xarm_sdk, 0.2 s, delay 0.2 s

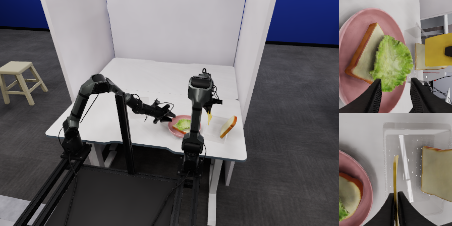R 331 -371 144, 7 -19 -98, -14 -98 18, 3. L 290 -159 101, 33 -81 -48, -4 -53 85, 34. Camera -754 -336 912, 79 14 -59, 18 -98 0
right.set_servo_cartesian([330.7, -371.1, 144.0, 169.9, -5.6, -7.0])
right.set_gripper_position(23)
left.set_servo_cartesian([289.6, -158.8, 101.1, 119.7, -12.2, 15.5])
left.set_gripper_position(287)

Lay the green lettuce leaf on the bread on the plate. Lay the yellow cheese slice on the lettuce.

right.set_servo_cartesian([330.7, -371.2, 143.8, 169.8, -5.6, -7.0])
right.set_gripper_position(11)
left.set_servo_cartesian([288.3, -148.5, 113.1, 120.8, -11.9, 15.3])
left.set_gripper_position(301)
